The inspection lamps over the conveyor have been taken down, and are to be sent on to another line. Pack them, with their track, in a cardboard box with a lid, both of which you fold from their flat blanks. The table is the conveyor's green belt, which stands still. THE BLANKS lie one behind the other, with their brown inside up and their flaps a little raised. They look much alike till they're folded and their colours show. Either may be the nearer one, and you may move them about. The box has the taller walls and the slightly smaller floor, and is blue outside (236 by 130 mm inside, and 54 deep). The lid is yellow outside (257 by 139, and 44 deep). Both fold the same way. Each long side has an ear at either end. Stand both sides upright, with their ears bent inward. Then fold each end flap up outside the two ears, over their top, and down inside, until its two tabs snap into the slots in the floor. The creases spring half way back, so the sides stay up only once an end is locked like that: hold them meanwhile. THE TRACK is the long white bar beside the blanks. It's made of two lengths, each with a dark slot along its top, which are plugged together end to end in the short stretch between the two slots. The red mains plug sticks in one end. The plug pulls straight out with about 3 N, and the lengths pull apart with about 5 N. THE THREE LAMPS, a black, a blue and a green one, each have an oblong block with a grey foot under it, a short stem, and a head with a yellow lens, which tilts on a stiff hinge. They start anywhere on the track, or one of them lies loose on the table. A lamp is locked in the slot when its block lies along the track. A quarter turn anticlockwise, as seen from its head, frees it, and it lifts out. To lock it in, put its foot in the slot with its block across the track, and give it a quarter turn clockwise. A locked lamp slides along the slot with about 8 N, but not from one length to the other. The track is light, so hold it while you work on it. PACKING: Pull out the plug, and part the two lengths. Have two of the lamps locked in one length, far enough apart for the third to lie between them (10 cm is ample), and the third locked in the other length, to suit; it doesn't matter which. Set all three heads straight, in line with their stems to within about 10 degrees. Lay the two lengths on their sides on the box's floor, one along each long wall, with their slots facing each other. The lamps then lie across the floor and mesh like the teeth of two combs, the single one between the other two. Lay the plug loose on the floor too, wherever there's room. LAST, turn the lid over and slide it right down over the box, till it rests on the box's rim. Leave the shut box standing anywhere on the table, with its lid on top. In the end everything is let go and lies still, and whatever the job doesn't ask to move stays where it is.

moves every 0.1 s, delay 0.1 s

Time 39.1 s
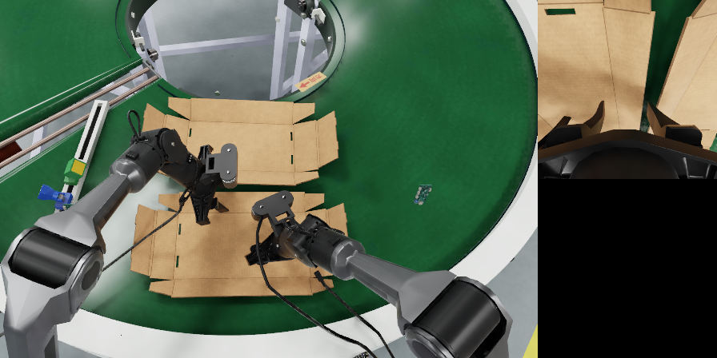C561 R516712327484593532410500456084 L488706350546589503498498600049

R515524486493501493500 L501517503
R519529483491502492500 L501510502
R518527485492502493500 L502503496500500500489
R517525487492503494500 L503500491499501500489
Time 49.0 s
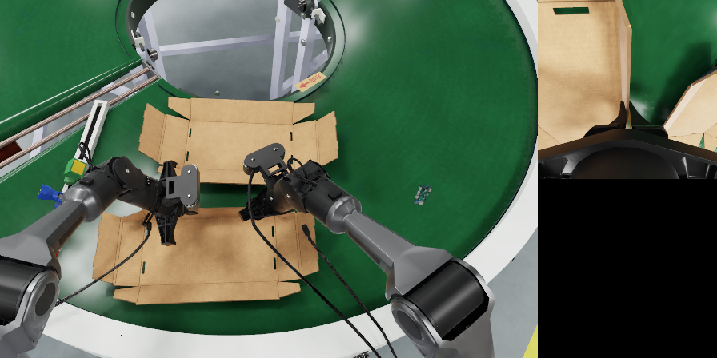C561 R512698345481593532413499450071 L472706343547587515494487599003

L496509497497499501498
L496509497497499501498
L496509496497499502498
L496509496497499502498
L496509496497499501498
L496509496496499501498
L496509496496500501498
L496509497497499502498
L496509497497499502498
L496509497497499501498
L496509497497499501499
L496509497497499502499
L496509496497499501498
L496509496497499501499
L496509496497500502498
L496509497496499501498
L497509497497499501498
L496509497497500502498
L496509497497500502499
L497509497497499501499
L497509497497499501498
L496509497497500502499
L496509497497500502498
L497509497497499501498
R501500496500501499500 L495509499497498502498
R502501492500503499500 L493509501497497502498
R502515493 L493509500497497502499
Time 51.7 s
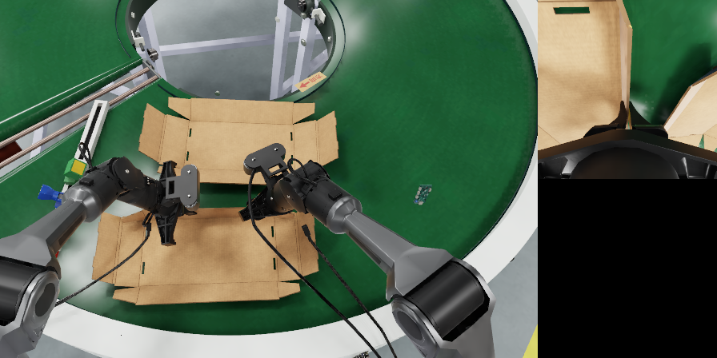C561 R512698344482593532412499452071 L472706343547587515493487599003

R500528496 L494509500497497502499
R499527486501499498500 L494509501497497502499
R498521475 L494509501497497502499
R499513466500499498500 L494509502497497502498
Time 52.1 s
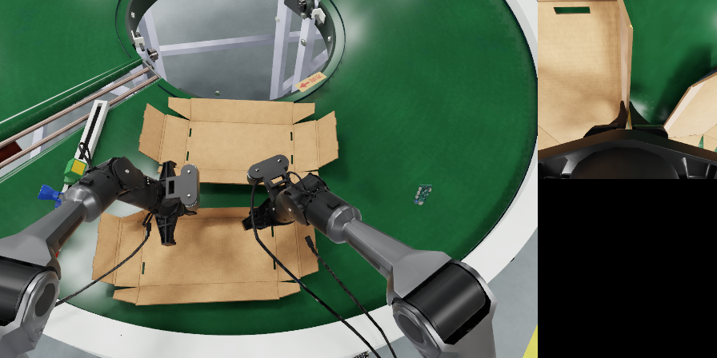C561 R514706339484594531411500454071 L471706343547587515492487599003

R498503464 L494508502498497502498
R496489470 L494509500497498502498
R496479476 L494509499497499502499
R497483474 L494509499497499502499
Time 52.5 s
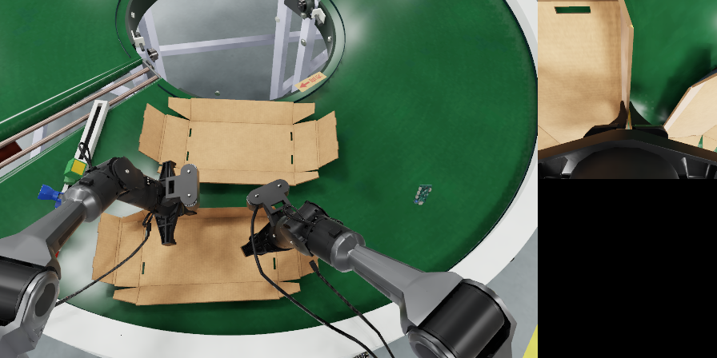C561 R513702328483593532411500454071 L471706343547587515492488599003

R500493467499498497500 L494509499497499502499
R503504462498498496500 L494509499497499502499
R505509460498498496500 L494509500497499502499
R505510460499499496500 L494509500497499502499
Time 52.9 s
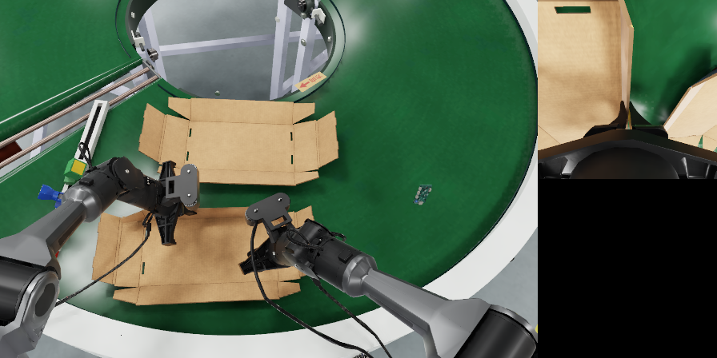C561 R514699316483593532412500453071 L471706343547587515492488599003

R505510460500499496500 L494509500498499502499
R504510461500499496500 L494509500498499502499
R504510462500499495500 L494509500498499502499
R504511469497503495500 L494509499497499502499
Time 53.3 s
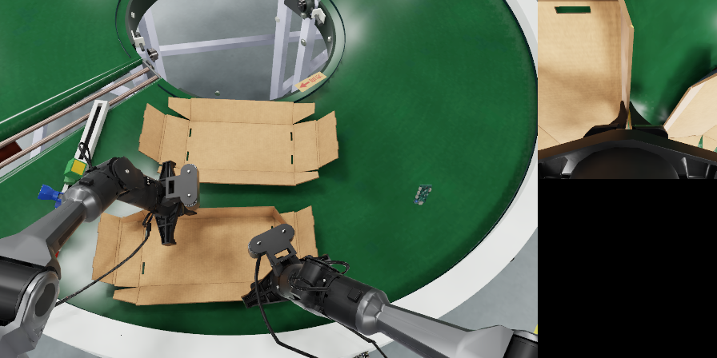C561 R515700303483593532412500453071 L471706343547587515492488599003

R506512475494508495500 L494509499497499502499
R507513481491513494500 L495509499497499502499
R507514483489516494500 L494509500498499502499
R506514484487518494500 L494509500498499502499
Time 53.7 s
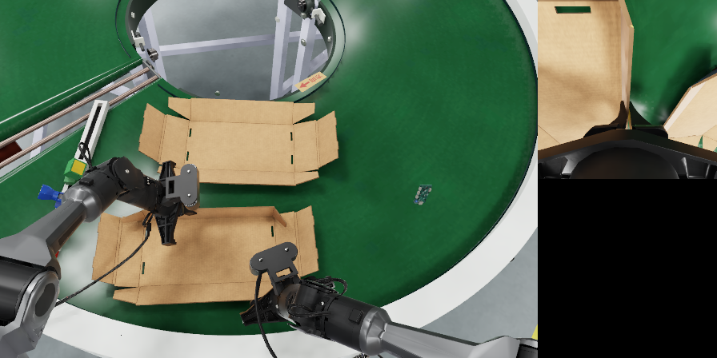C561 R516700296488595528406498465071 L471706343547587515492488599003

R505516485486518494500 L494509500498499502499
R505517485485518493500 L495509499497499502499
R506517485485519493500 L495509499497499502499
R507527488488514493500 L494509499497499502499
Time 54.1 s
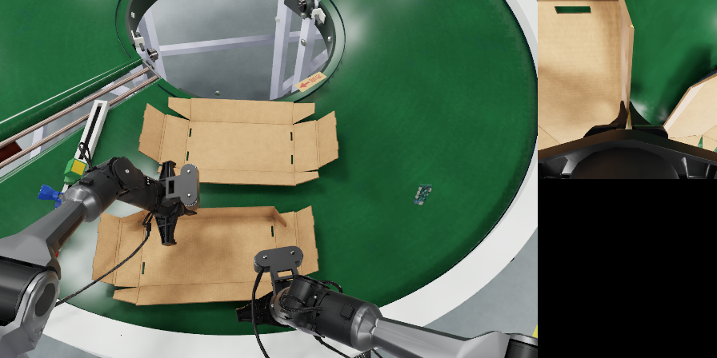C561 R516702292493598517401495486071 L471706343547587515492488599003

R509537491491508493500 L494509500498499502499
R509538497494503493500 L494509500498499502499
R508535502496501494500 L494509500498499502499
R505524512499500496500 L496511491495503503499
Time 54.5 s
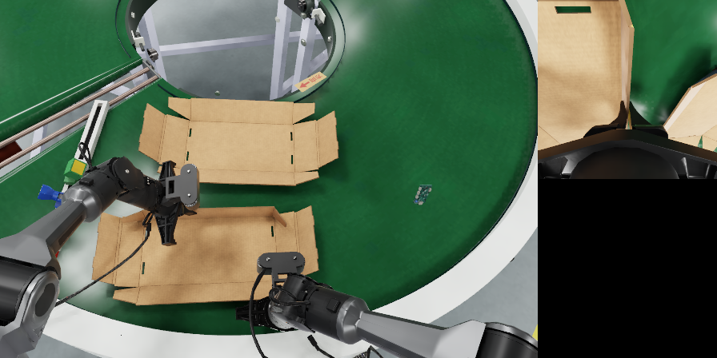C561 R516709291496599512400496494071 L471706343547587515492488599003

R503516519500499497500 L498513483493507503499
R503508520500498497500 L498513483493507503499
R502503519500497496500 L498513483493507503499
R502499516499498496500 L498513485494506503499
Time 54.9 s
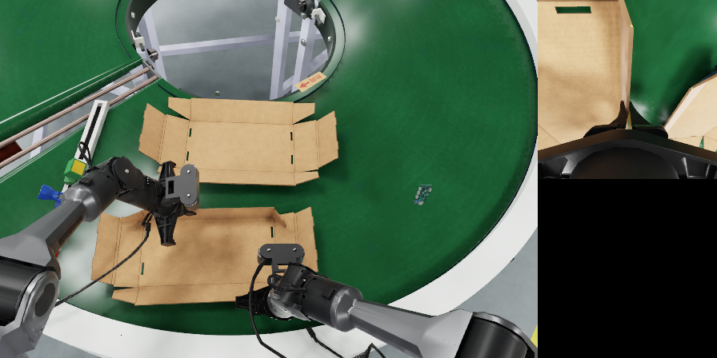C561 R515710297494599513400495493071 L471706343547587514492488599003

R503496516499500496500 L498512486494505503499
R503497518499500496500 L498512485494506502499
R504501517499500496500 L499512485494506502499
R504504514499500496500 L499512485494506503499
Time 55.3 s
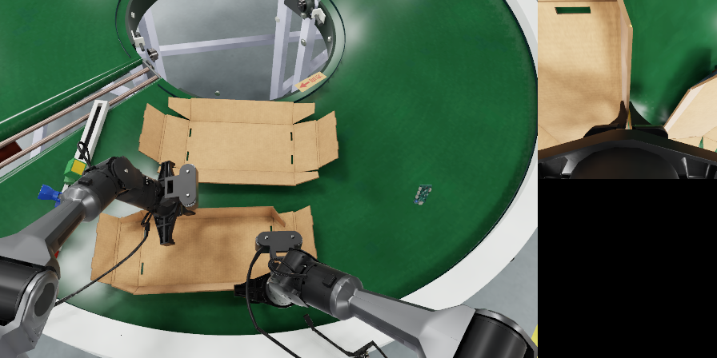C561 R515706302494599514400495493071 L471706343547587514492488599003

R504506512498500496500 L499513484494506503499
R504508511498499496500 L499513484494506502499
R503508511498499496500 L499513484494506502499
R503509510499499497500 L499513484494506503499
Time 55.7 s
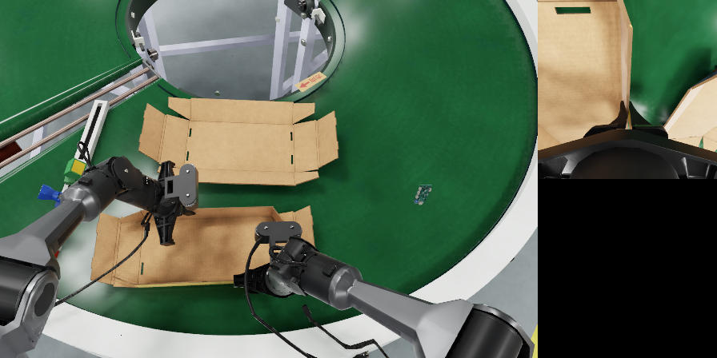C561 R514705305494599513400495493071 L471706343547587514492488599003

R503508511499500497500 L499513483493507503499
R503508509499500497500 L499513483493506503499
R503508508499500497500 L499513483494506502499
R504508506499500497500 L499513483493506502499
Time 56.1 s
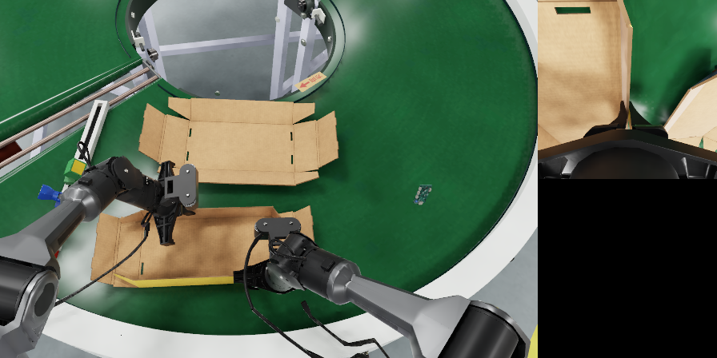C561 R514705306494599513400495493071 L471706343547587514492488599003

R504508505499500497500 L499513483494507503499
R503509505499500497500 L499513483494506503499
R503508505499500497500 L499513483493506502499
R503508505499500497500 L499513483493506502499
R503508505499500497500 L499513483494506503499
R503508505499500497500 L499513483494506503499
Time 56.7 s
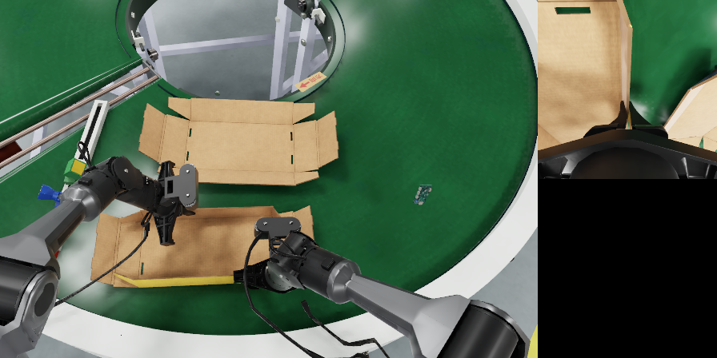C561 R514705306494599513400495492071 L471706343547587514492488599003

R503508505499501497500 L499513483493506502499
R504507503499500497500 L499513483493506502499
R504505502 L499513483494506503499
R504504502 L499513483494506503499
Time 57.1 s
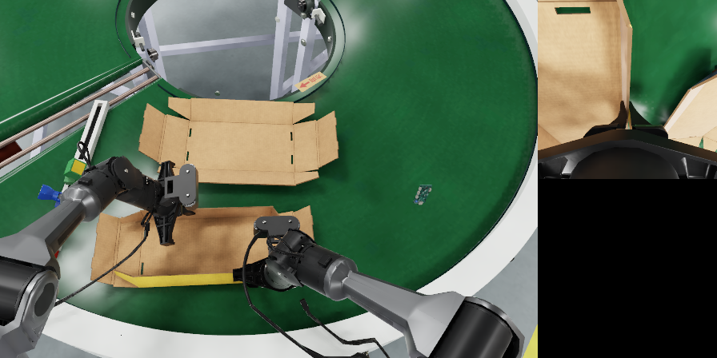C561 R514706307494599512400495493071 L471706343547587514492488599003

R504505501 L499513483493506502499
R504505501 L499513483493506502499
R504504501 L499513483494506503499
R504504501 L499513483493506503499
R504505501 L499513483493506502499
R504505501 L499513483493506502499
R504504502 L499513483494506503499
R504504502 L499513483493506503499
R504504501 L499513483493506502499
R504505501 L499513483493506502499
R504505501 L499513483493506503499
R504504501 L499513483493506503499
R503505502504495498500 L499513482493507502499
R502506502507489499500 L500513481493507502499
R501506504511484499500 L500514481493508503499
R499503506513480500500 L500514480492508503499
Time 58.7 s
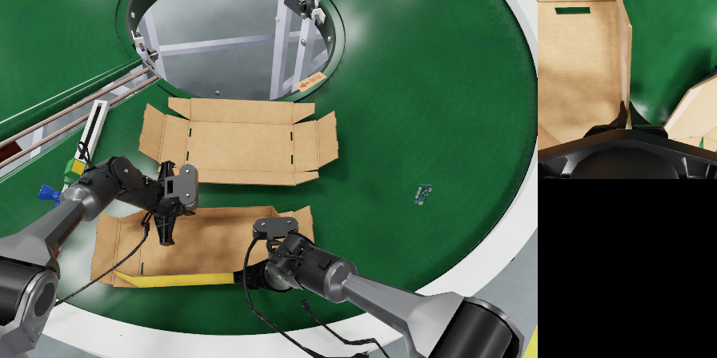C561 R515708307494598516401496485071 L471706343547587514492488599003

R497500507514479501500 L500514479492508503499
R496500507514478501500 L500514478492509503499
R495500506514478502500 L500514477492509503499
R495499506514478502500 L500515476492509503499
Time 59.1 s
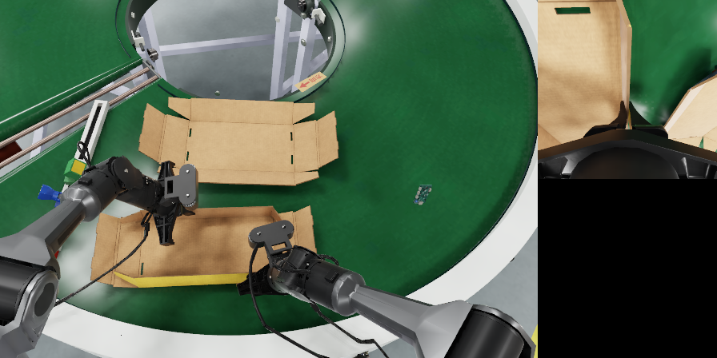C561 R515708309487595527407498464071 L471706343547587514493488599003

R494499506514478502500 L501515476491510503499
R494499505514478502500 L501515475491510503499
R495499503512483501500 L501515475491510503499
R497499501510488500500 L501515475491510503499
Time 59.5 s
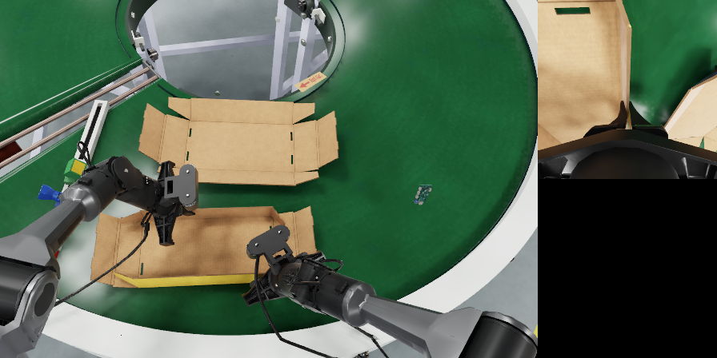C561 R514709311479591536417502445071 L471706343547587514493488599003

R500500498507501499500 L501515476491510503499
R503500495504512498500 L501514477492509503499
R505500494502520497495 L500514478492509503499
R507500494501522497495 L500514479492508502499
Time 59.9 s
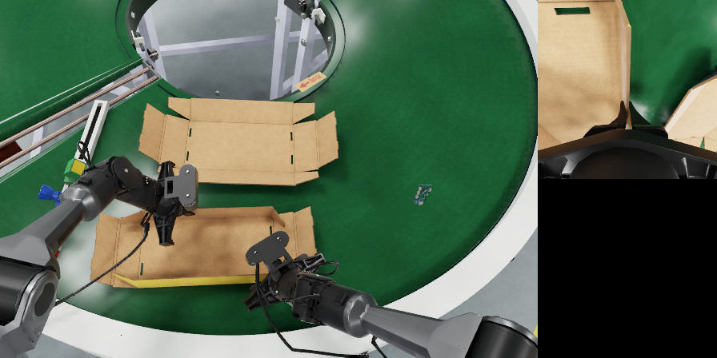C561 R514708310482589543413506452069 L471706343546588514493488599003

R508500495501523496493 L500514480492508502499
R510500496501524496495 L500514481493507502499
R510499496501524495494 L500513481493507502498
R512499496502524494495 L500513482493506502499
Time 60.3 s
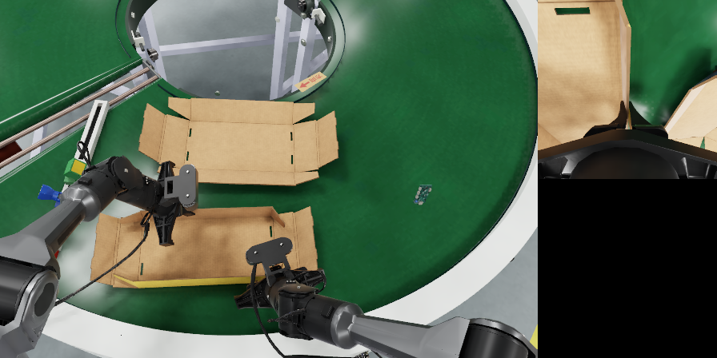C561 R514708307493589545403505475060 L471706343546588513493488599003

R516500497504523495500 L500513482493507502499
R519500498505521495500 L500513482493507502498
R519500499505517495500 L500513482493507502499
R520500501506514494507 L500513482493507502499
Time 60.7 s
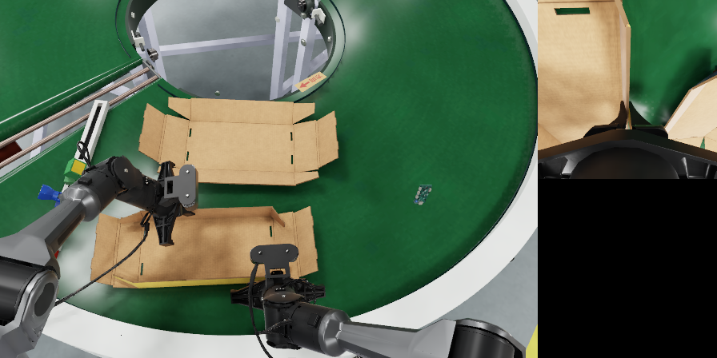C561 R515708305502588547400503498058 L471706343546588513493488599003

R521500502507513493507 L500513482493507502498
R522500502508513493500 L500513482493507503498
R522500503508511493500 L500513482494507502499
R522500504506508492500 L500513482493507502499
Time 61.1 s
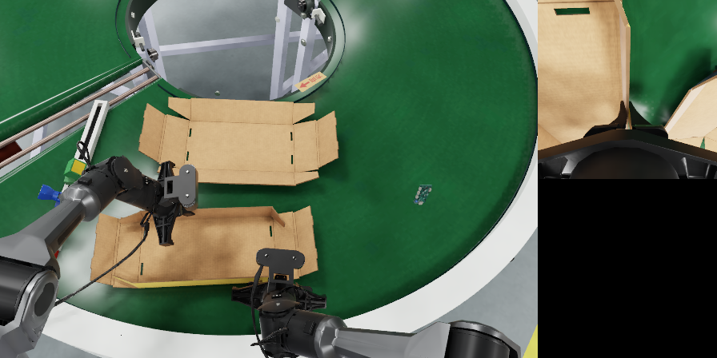C561 R516708304506587550401500511064 L471706343546588513493488599003

R521500505505505491500 L500513482493507502498
R521500505504503490500 L500513482494507502498
R521500505504502489500 L500513482494507502498
R520500505503502489500 L500513482494507502498
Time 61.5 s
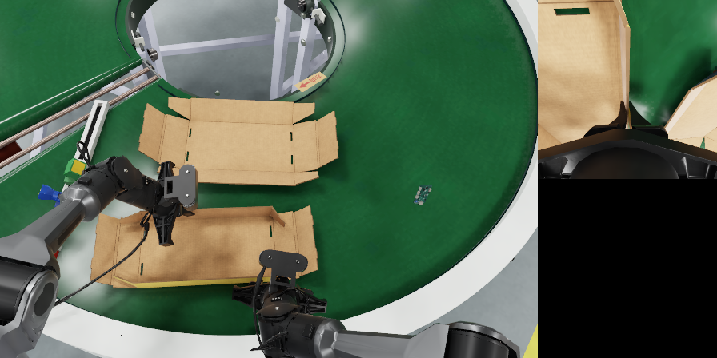C561 R516708304506586550401499513064 L471706343546588513493488599003

R520500505503502489500 L500513482493507502498
R520500506504502490500 L500513482494507502498
R520500506503502490500 L500513482494507502498
R519500505503502490500 L500513482493507502498
R519500505503501490500 L500513482494507502498
R519500506503501490500 L501513482494507502498
R520500506503501490500 L500513482494507502498
R520500506503501490500 L500513482493507502498
R519500505503502490500 L500513482494507502498
R520500505503502490500 L500513482494507502498
R520500506503502490500 L500513482493507502498
R519500506504502490500 L500513482494507502498
R519500505503502490500 L500513482494507502498
R520500505503502490500 L501513482493507502498
R520499506504501490500 L500513482493507502498
R519499506503502490500 L500513482494507502498
R519500505503502490500 L500513482494507502498
R519499505504501490500 L500513482494507502498
R519499505503501490500 L500513482494507502498
R519500505503502490500 L500513482493507502498
R526501506504500494511 L500513482494507502498
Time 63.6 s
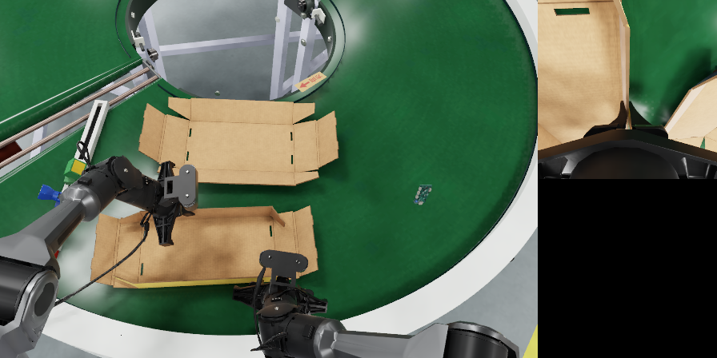C561 R517708304507586550401500513064 L471706343546588513493488599003

R532502506504498497511 L500513483494507502498
R530501506504498498505 L500513483494507502498
R524501507504496500507 L500513483494507502498
R521502508503495501507 L500513482494507503498
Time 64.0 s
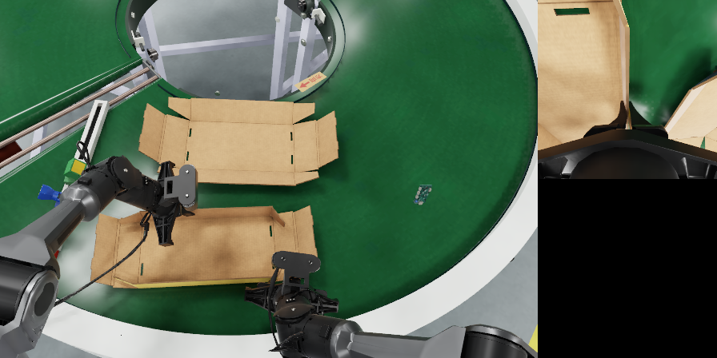C561 R522709305502586551401496510078 L470706343547587513493488599003

R520503508503495501500 L501513482494507503498
R518502507503497499500 L501513482494507502498
R515502508503492497500 L501513482494507502498
R513503510503487496500 L501513482494508503498
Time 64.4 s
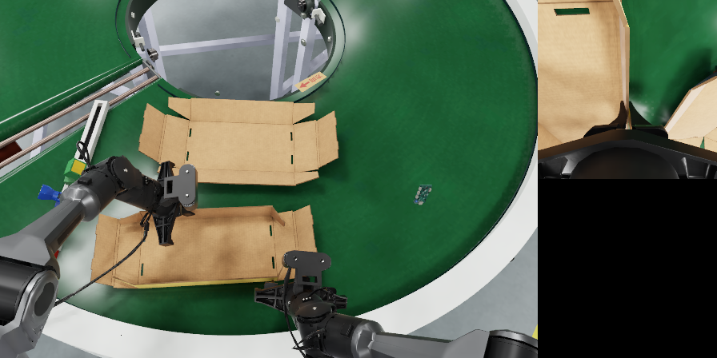C561 R524710305492586551401489503081 L470706343547587513493489599003

R511503511503482496500 L501513482494508503498
R510503511502480496500 L501513482494507502498
R509502509502487495500 L501513482494508502498
R509502506502494495500 L501513482494508503498
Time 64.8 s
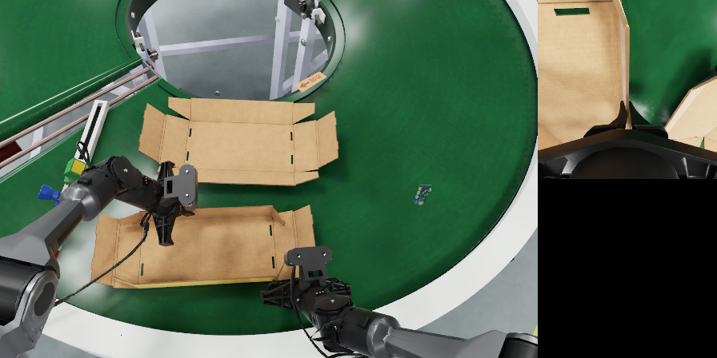C561 R524710308481585549402488482081 L470706343547588513493489599003

R509501504502499496500 L501513482494508503498
R509501503501500496500 L501513482494508502498
R508502503501501496500 L501513482494508502498
R508501503501501496500 L501513482494508503498
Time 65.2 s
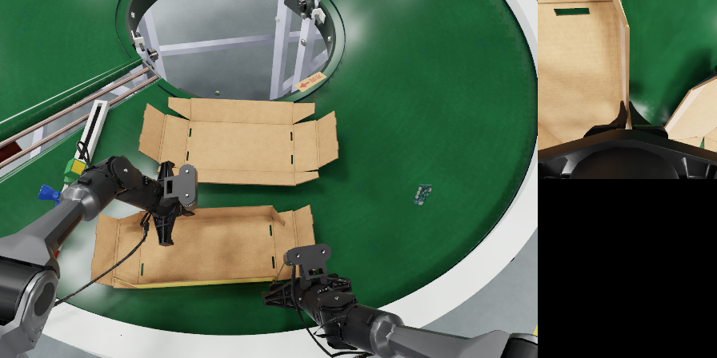C561 R524710308480585549403489479081 L470706343547588513493489599003

R508501503501502496500 L501513482494508503498
R508501503501502496500 L501513482494508502498
R508501503501502496500 L501513482494508502498
R508501503501502496500 L501513482494508503498
R508501503501502496500 L501513482494508503498
R508501503501502496500 L501513482494508502498
R508501502501502497500 L501513482494508502498
R508501502501502497500 L501513482494508503498
R506501502501502497500 L501513482494508503498
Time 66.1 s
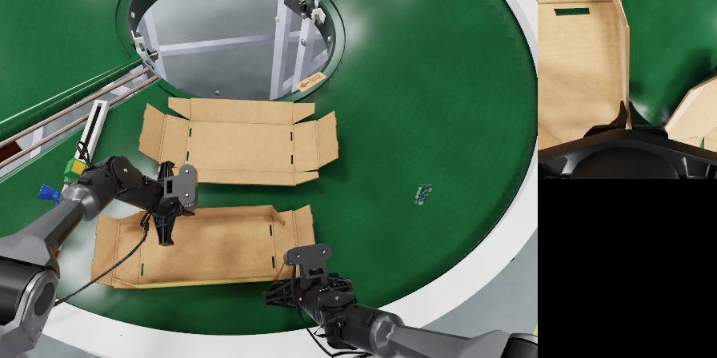C561 R525710308481585549403490479081 L470706343547587513493489599003

R506501502 L501513482494508502498
R505501501 L501513482494508502498
R505501501 L501513482494508503498
R505501501 L501513482494508503498
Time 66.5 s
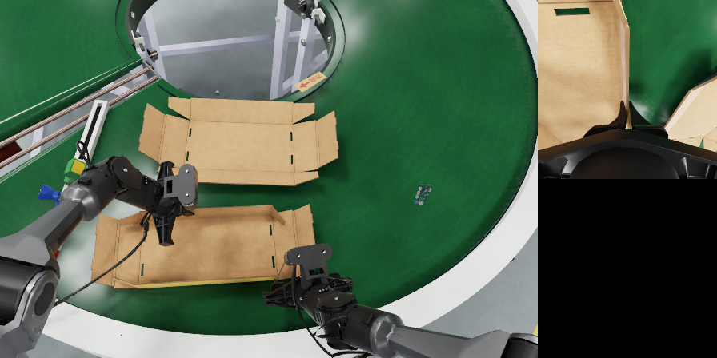C561 R525710308482585550402491480081 L470706343546588513492489599003

R504501501 L501513482494508502498
R504501501 L501513482494508502498
R504501502 L501513482494508503498
R504501501 L501513482494508503498
R504501501 L501513482494508502498
R504501501 L501513482494508502498
R495496504501496498487 L501513481494508502498
R485491506502492497487 L502512481494508502498
R481490506503488496481 L502512482494508502498
R479491505503487496487 L503512482494507502498
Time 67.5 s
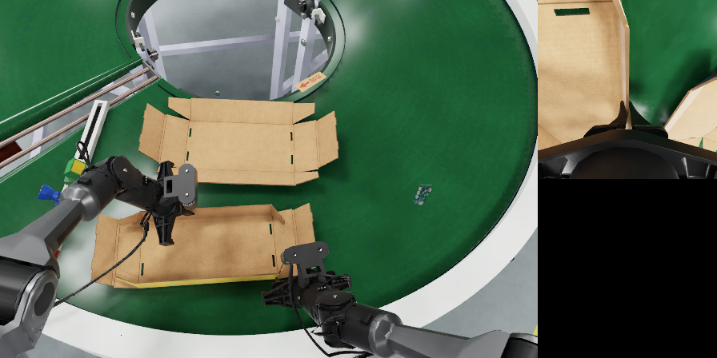C561 R523709309482585550404495474062 L470706343546587514492489599003

R476492503503485498482 L503512483494506501498
R474492501503484499487 L504511483494506501498
R476494500502486501494 L504511483494507501498
R476494501503484503500 L506511482493506501498
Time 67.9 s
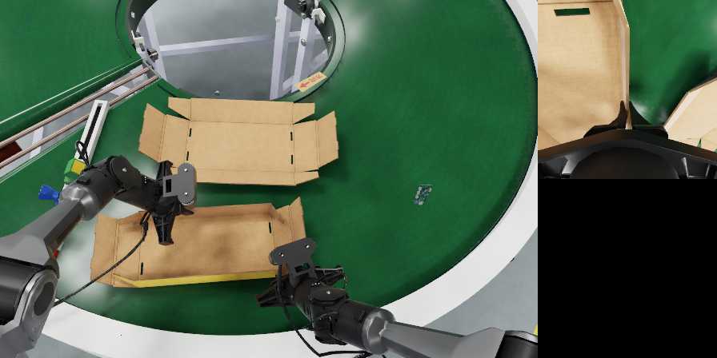C561 R521707310482585550407501463045 L470706343546587514491489599003

R474493502504482505500 L507511481493506500498
R474493502504482506500 L508511481493506500498
R474493501504480506505 L509510480492506500498
R473492501505478506505 L510510478492506500498
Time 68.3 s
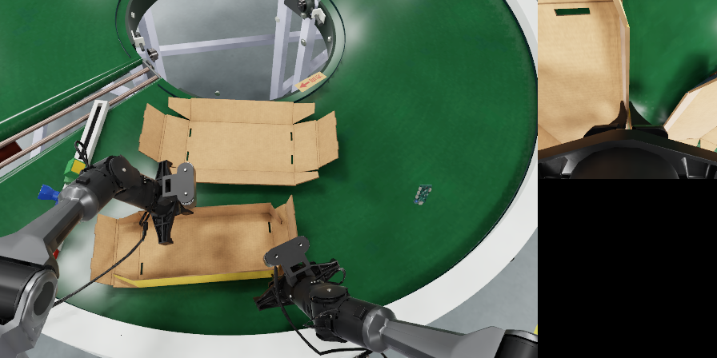C561 R519707311475583550412503452047 L470706343546587514491489599003

R475492500504481506500 L511510478492506500498
R477492499505480505500 L511511477491506499498
R477491500505478505500 L512511476491507499498
R477492499504482505500 L512510476491507499498
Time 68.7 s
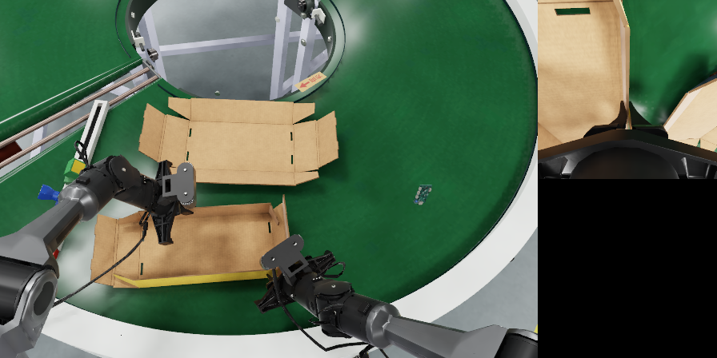C561 R517707312467581548422506437049 L470706343546587514491489599003

R478491497502486506500 L512510476491507499498
R479492496501491507500 L512511476491507499498
R480492496500493507500 L512510477491507499498
R480492496500495508500 L512510477491507499498
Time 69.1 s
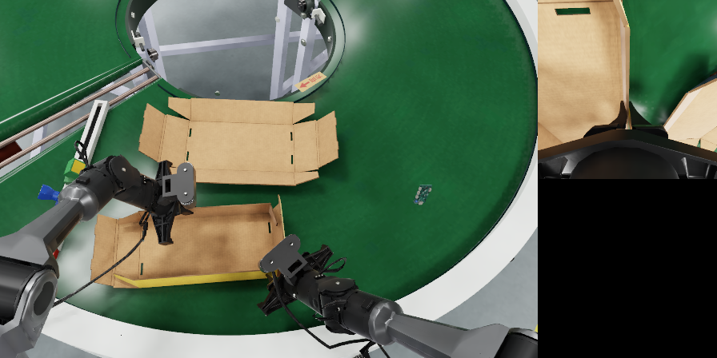C561 R516706313466581548426508433049 L470706343546587514491489599003

R480492496500495508500 L512511476491506499498
R480492496499495508500 L512510477491506499498
R480492496499495508500 L512510477491507499498
R480492496500495508500 L512510477491507499498
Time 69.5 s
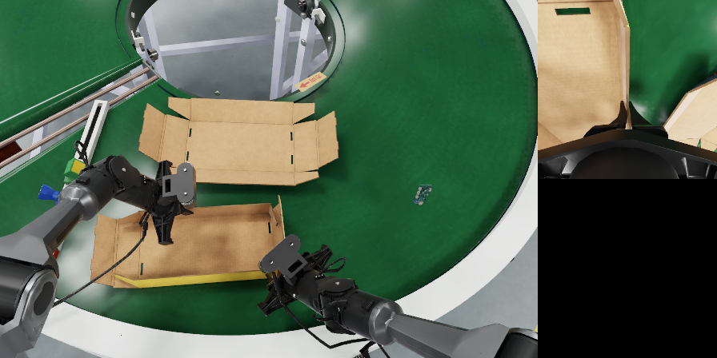C561 R516707312466581548426508433049 L470706343547587514491489599003

R480492496500495508500 L512510477491506499498
R481492497500495508500 L512510477491506500498
R481492496500495507500 L512511477491506500498
R480492496500495507500 L512511477491506499498
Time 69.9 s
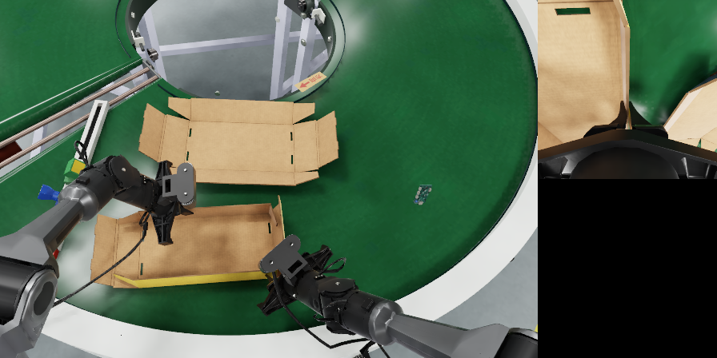C561 R516707312465581548426508433049 L470706343547587514491489599003

R476489497502491502500 L511511477492506500498
R472486498505487497500 L510511477492507500498
R473485502507486491508 L510511478492507500498
R477486504507487488508 L509511478492507501498
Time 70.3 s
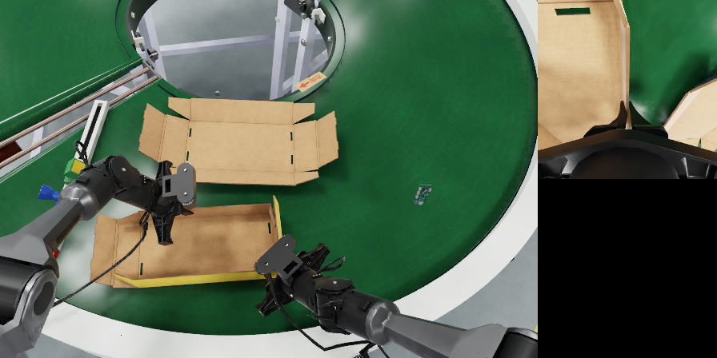C561 R515705313469582549431516429053 L470706343547587514491489599003

R480488503507488486506 L508511480493506501498
R482490502506489485500 L508511482493505500498
R484491501506490484500 L507510483494505500498
R485492501505491484500 L507510485494504501498
